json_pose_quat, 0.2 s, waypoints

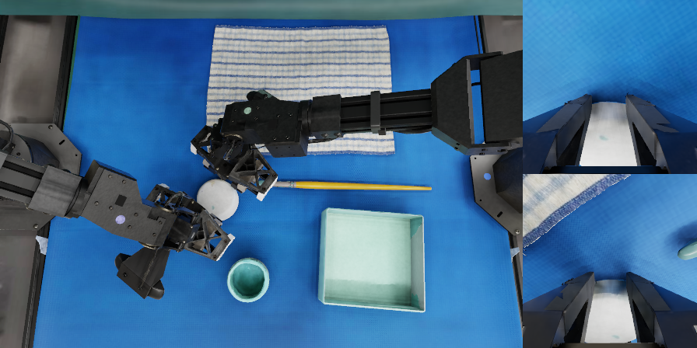R -3 79 13, -16 11 -98, -57 -82 0, 21. L -79 133 13, 12 -7 -99, 59 81 1, 23. Camera -137 12 666, 22 2 -98, 1 -100 -1
{"right": {"position": [-0.003, 0.079, 0.013], "rotation": [0.030, -0.949, 0.300, 0.096], "gripper": 0.021}, "left": {"position": [-0.079, 0.133, 0.013], "rotation": [0.071, 0.307, 0.949, -0.015], "gripper": 0.023}}

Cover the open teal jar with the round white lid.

{"right": {"position": [-0.025, 0.089, 0.037], "rotation": [0.045, -0.951, 0.286, 0.111], "gripper": 0.020}, "left": {"position": [-0.068, 0.116, 0.035], "rotation": [0.078, 0.294, 0.952, -0.038]}}
